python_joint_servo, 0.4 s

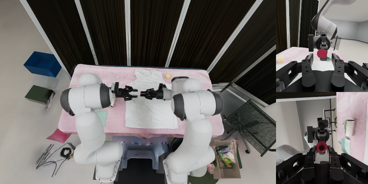R joints 20 23 -19 -134 94 84 -106, 454 22 204, -3 100 1, -9 0 -100, 26. L joints 8 21 3 -135 -82 85 107, 456 78 204, 3 -100 0, -100 -3 9, 45. Camera -89 50 1164, 50 1 -86, 6 -100 2
right.servo_j([0.355, 0.404, -0.325, -2.337, 1.643, 1.461, -1.850])
right.gripper.move(0.026)
left.servo_j([0.135, 0.375, 0.061, -2.357, -1.438, 1.485, 1.860])
left.gripper.move(0.045)

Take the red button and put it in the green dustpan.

right.servo_j([0.355, 0.399, -0.327, -2.344, 1.641, 1.464, -1.848])
right.gripper.move(0.000)
left.servo_j([0.112, 0.372, 0.038, -2.365, -1.480, 1.513, 1.859])
